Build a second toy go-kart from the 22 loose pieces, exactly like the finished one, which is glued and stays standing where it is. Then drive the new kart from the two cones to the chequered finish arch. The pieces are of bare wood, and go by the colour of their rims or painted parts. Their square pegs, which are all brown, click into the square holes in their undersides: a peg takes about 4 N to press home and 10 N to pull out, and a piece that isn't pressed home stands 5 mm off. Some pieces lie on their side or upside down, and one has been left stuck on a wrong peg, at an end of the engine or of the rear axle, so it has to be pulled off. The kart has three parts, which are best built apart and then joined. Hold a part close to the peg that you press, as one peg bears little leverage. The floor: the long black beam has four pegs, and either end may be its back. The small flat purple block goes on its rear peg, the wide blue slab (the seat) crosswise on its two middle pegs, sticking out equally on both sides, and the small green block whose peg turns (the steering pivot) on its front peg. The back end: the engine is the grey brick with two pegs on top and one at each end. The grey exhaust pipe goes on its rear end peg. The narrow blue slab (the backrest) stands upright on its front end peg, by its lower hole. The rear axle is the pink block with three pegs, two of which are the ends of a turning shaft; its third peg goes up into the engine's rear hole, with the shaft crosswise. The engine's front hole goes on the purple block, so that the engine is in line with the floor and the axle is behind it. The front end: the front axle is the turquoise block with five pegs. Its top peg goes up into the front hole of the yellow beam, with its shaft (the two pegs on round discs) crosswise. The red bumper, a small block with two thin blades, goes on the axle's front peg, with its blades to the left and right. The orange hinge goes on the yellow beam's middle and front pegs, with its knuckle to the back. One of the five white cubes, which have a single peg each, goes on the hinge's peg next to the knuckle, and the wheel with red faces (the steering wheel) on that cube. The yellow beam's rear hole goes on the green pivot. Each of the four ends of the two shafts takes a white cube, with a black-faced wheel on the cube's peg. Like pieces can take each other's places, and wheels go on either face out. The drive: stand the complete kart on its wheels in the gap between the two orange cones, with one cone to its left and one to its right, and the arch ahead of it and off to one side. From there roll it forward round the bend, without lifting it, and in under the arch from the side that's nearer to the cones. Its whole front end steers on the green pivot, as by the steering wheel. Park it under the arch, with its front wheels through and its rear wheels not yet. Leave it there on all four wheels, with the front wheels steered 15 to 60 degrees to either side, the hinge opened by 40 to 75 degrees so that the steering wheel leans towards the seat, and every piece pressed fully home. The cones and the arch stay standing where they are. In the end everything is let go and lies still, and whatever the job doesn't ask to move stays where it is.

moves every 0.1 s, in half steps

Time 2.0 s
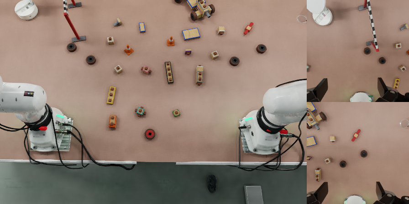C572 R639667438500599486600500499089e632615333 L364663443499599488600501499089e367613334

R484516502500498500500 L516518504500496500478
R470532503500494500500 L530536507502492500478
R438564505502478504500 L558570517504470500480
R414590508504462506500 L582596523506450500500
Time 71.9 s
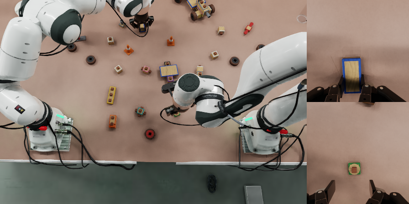C572 R528765323500600501594500535067e610616317 L482783454500600500599500516031e412658375

hold
hold
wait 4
R496514506484498494500
R494526516470496489500
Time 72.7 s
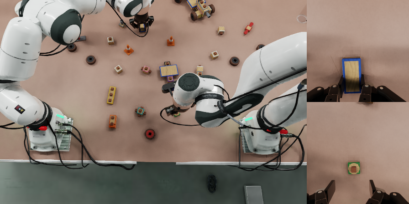C572 R529765323501600499594499535067e610616318 L482783454500600500599500516031e412658375

R488538524456494485500
R479548528446494483500
R474560512452496489500
R476566494464498495500
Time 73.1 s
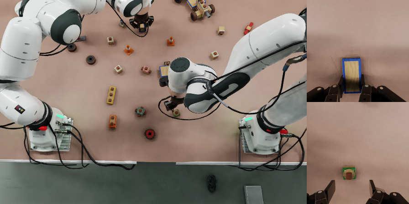C572 R529769328509598483593498536067e605619330 L482783454500600500599500516031e412658375

R482558484476498498500
R488550482488494498500
R490540490494494500500
R490536494498494502500
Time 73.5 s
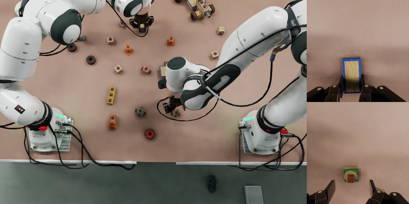C572 R528775325510596475593500536067e601624340 L482783454500600500599500516031e412658375

R490530498
R492532500
R494536500
R494534500
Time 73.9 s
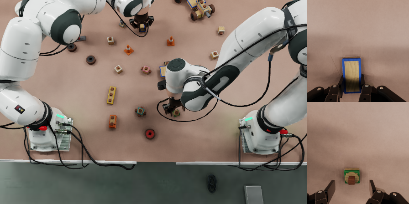C572 R528776325510597476593500537067e600624340 L482783454500600500599500516031e412658375

R496534498
R496530498
R494528500
R494524502
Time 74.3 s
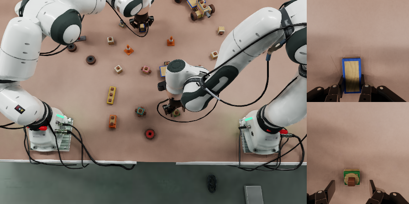C572 R528778324510596476593500537067e599625341 L482783454500600500599500516031e412658375

R494522502
R494522502
R494522502498500500460
R494520500498500500460
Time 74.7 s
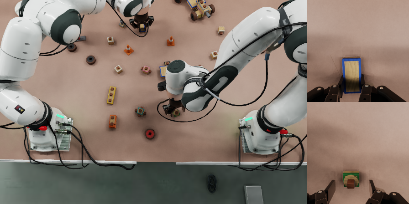C572 R528779325510597476593500537058e598626342 L482783454500600500599500516031e412658375

R494514498498500500460
R494508498498500500460
R496500500500500500468
R498500500500500500469
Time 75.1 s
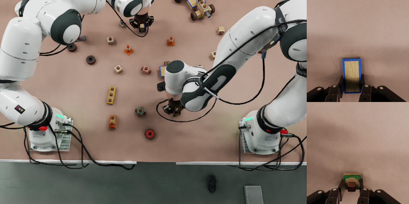C572 R527780325510596475593500537031e597627344 L482783454500600500599500516031e412658375

R500500500500500500469
R500500500500500500469
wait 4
R500502500
R500504498
R500504498
R500504498
R500504498
R500504498
R500504498
R500504498
R500504498
R500504498
R500484498
R500464500
R500434510500488504490
R502404520502478506490
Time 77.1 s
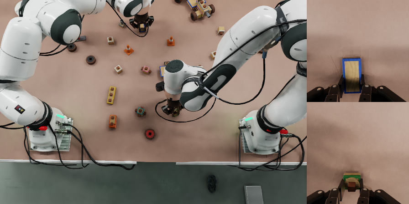C572 R525778324508596474592502539030e598626343 L482783454500600500599500516031e412658375

R509396548506454510490
R513402570510434516490
R517418582514420518490
R517432582512416516490
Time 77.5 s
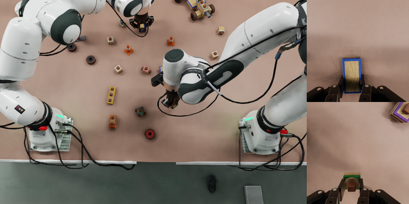C572 R523766333506598480574509567030e605621337 L482783454500600500599500516031e412658375

R515442582512412514490
R514448584512410514490
R512454588514408512490
R512458590516408510490
